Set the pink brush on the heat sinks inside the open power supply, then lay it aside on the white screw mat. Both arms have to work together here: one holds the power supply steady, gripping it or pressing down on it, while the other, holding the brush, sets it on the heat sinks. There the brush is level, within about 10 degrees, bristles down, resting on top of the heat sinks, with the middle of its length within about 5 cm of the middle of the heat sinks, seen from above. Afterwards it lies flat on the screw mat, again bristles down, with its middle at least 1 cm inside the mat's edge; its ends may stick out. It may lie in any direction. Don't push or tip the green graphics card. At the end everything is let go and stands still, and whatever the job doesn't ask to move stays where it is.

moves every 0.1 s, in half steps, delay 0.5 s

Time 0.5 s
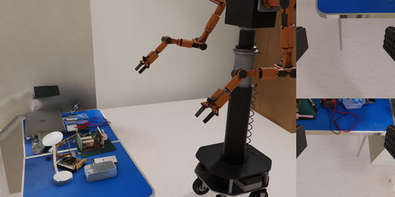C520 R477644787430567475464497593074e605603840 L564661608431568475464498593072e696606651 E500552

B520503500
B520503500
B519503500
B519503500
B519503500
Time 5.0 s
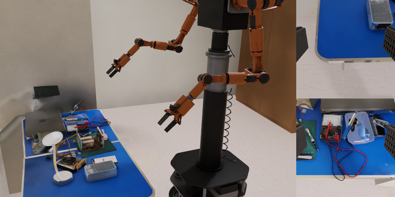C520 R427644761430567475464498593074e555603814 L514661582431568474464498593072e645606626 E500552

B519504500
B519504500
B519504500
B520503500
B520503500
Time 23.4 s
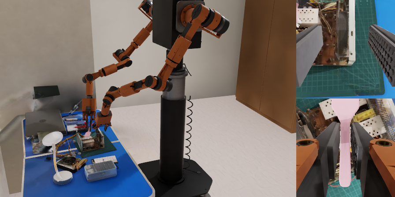C520 R407706675500591458400500499011e462617762 L426704667476581554592500540047e508604589 E500552

R579500416500494500490 L536472392495488496500
R579500416500494500490 L535470391494488498500
R579500414500494500490 L535470391494488498500e559496441
R571516426500494500490 L534474398495488496500e554494448
R559530439 L530474402497488497500
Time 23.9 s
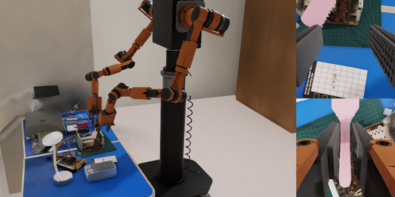C520 R421701661502591458400500495011e467618756 L434694642473583548587500549047e525611568 E500552

R540560457498496499490 L521480427496492499500
R525582473498494499490 L516488451
R513580488 L508494478
R505570493 L501500492
R501552496
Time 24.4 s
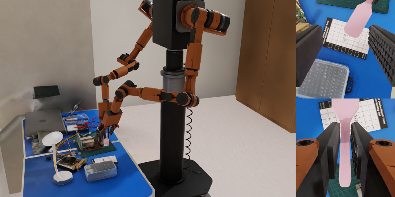C520 R440703640504591458400500490011e475617742 L443685615470586542581500559047e540611554 E500552

R500536496
R499524497
R501518498
R501512498
R499508497
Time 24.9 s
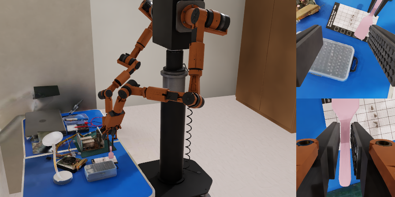C520 R445722636506591458401500487011e476614732 L446683605470587539579500561047e544608547 E500552

R499504497
hold
hold
hold
hold
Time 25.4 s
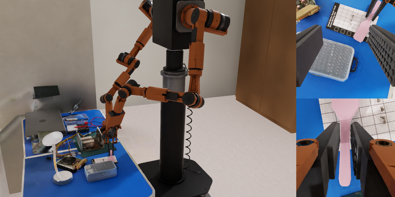C520 R445728636506591458401500487011e476611726 L446683606470587540579500561047e544608547 E500552

R500500500500500500517
R500500500502500501517
R498500499502500501516
R500500500
hold
hold
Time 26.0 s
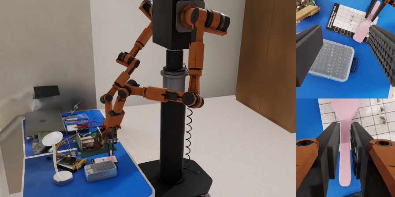C520 R445728636506591458401500487012e475610725 L446683606470587540579500561047e544608547 E500552

hold
R500484500
R500466500
R501440498
R500418496
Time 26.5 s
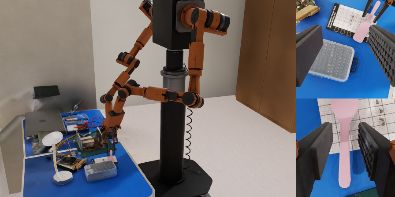C520 R445728635505591458401500487027e475610726 L446683606470587540579500561047e544608547 E500552

R501416492500500500509
R502422488500500500509
R502442490500500500509
R500462494
R501484498
R500496500e490500505
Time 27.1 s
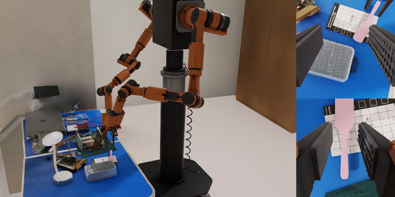C520 R445713634505591458401500488028e477615733 L446683606470587540579500561047e544608547 E500552

Re490500505
hold
hold
hold
hold
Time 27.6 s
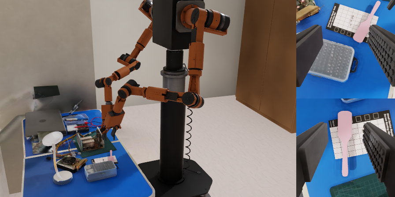C520 R446702632506591458401500488037e476615735 L446683606470587540579500561047e544608547 E500552

hold
hold
hold
hold
hold
